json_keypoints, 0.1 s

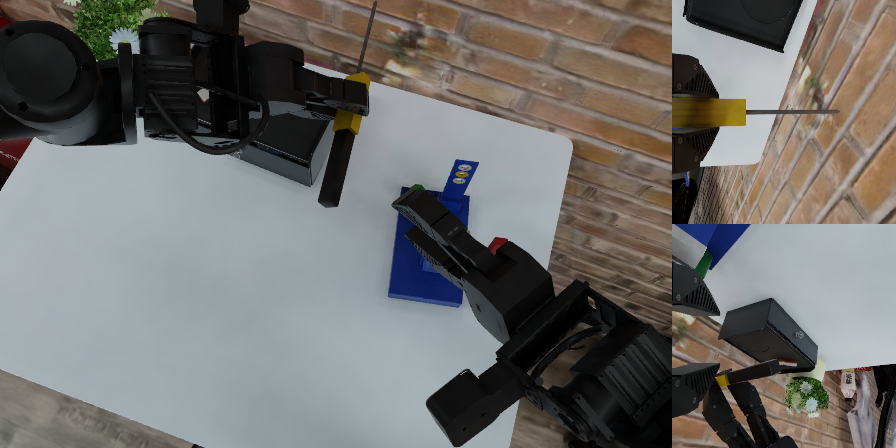R 424 26 209, 49 73 -48, 17 46 87, 46. L 532 143 209, 52 -44 -73, 12 -81 57, 27. Camera 174 15 771, 35 14 -93, 38 -93 0
{"right": {"points": [365.6, -61.1, 267.2, 418.7, 10.9, 180.7, 429.8, 41.4, 237.9]}, "left": {"points": [469.5, 195.5, 296.8, 534.4, 123.7, 222.1, 528.7, 161.8, 195.3]}}

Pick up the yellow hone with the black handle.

{"right": {"points": [368.0, -22.7, 283.0, 427.3, 51.4, 203.6, 423.4, 84.1, 254.2]}, "left": {"points": [468.8, 194.4, 297.8, 532.2, 133.1, 215.8, 529.9, 149.3, 204.3]}}
